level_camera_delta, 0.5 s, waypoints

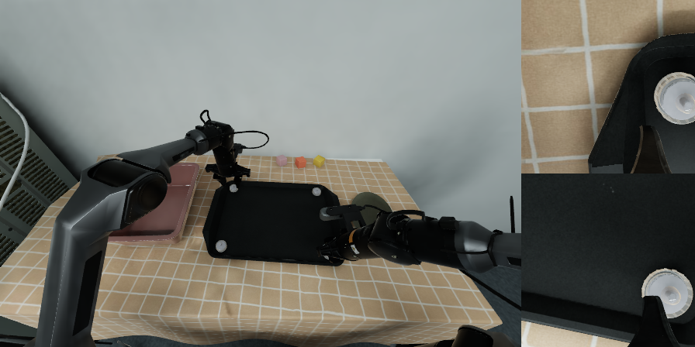R 199 485 227, -4 94 34, 99 -1 15, 41. L -102 480 464, 2 99 15, 99 0 -16, 44. Camera 534, 0 68 73, 100 0 0

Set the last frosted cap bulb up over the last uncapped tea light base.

R544465482497495497523 L455437471509506497521
